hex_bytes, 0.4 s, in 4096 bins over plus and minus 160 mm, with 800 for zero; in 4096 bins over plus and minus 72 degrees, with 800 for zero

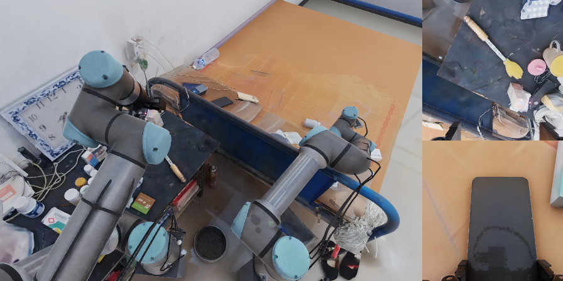R 846 1168 802, 33 94 4, 13 0 -99, 77. L -202 571 516, 5 89 46, -100 1 9, 88. Camera 1177, 2 83 56, 100 -2 0

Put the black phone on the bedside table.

82C84A580800800800925800800800800800800000
